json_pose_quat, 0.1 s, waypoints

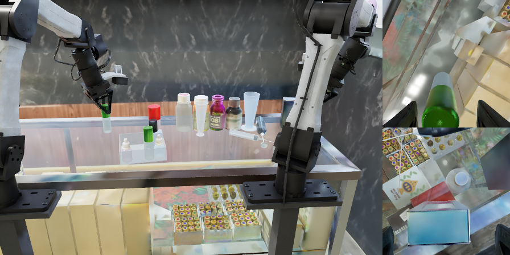R 281 -478 135, 19 38 -90, 89 -47 -1, 81. L 383 164 88, 12 -24 -96, -87 -50 1, 51. Camera -561 -50 409, 92 -6 -39, -7 -100 0
{"right": {"position": [0.281, -0.478, 0.135], "rotation": [0.117, -0.836, -0.504, -0.185], "gripper": 0.081}, "left": {"position": [0.383, 0.164, 0.088], "rotation": [0.072, 0.858, -0.496, 0.113], "gripper": 0.051}}

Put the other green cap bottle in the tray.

{"right": {"position": [0.280, -0.477, 0.135], "rotation": [0.117, -0.833, -0.507, -0.187], "gripper": 0.082}, "left": {"position": [0.387, 0.164, 0.086], "rotation": [0.069, 0.857, -0.497, 0.117]}}
